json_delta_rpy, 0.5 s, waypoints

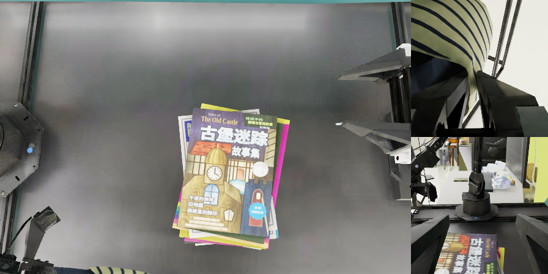R 4 -182 348, 1 99 13, 100 -1 -1, 61. L -277 166 173, -21 -86 -46, 10 -49 87, 4. Camera -169 0 809, 25 2 -97, 2 -100 -2

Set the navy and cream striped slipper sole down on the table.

{"right": {"position": {"x": 0.0, "y": 0.0, "z": -0.1}}, "left": {"position": {"x": 11.4, "y": 59.5, "z": -45.1}, "rotation": {"roll": 1.5, "pitch": -7.5, "yaw": 4.9}, "grip": 0.00}}
